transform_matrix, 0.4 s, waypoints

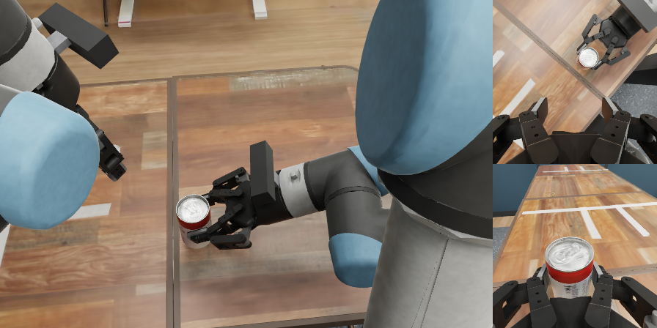R 363 65 86, 8 89 -45, 100 -9 -1, 50. L 340 174 292, 10 -22 -97, -75 -66 7, 65. Camera -37 30 740, 61 -6 -79, -10 -99 0
right matrix: 0.051 0.996 0.080 0.363 0.452 -0.094 0.887 0.065 0.891 -0.009 -0.454 0.086; gripper: 0.050
left matrix: 0.654 -0.750 0.097 0.340 -0.722 -0.657 -0.217 0.174 0.226 0.072 -0.971 0.292; gripper: 0.065

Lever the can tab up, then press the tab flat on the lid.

right matrix: -0.044 0.996 -0.078 0.372 0.453 0.090 0.887 -0.002 0.890 0.003 -0.456 0.091; gripper: 0.010
left matrix: 0.429 -0.886 0.175 0.353 -0.699 -0.449 -0.557 0.046 0.572 0.117 -0.812 0.248; gripper: 0.040
